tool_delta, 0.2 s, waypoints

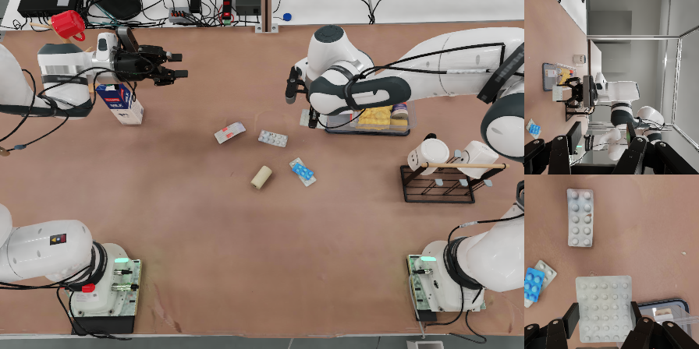R 161 932 562, 3 100 -5, 21 4 98, 67. L -232 695 587, 100 0 2, 0 -100 0, 61. Camera 1038, -2 93 36, 100 2 0

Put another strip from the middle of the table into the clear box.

R466520489504503494459 L500500500500500500499
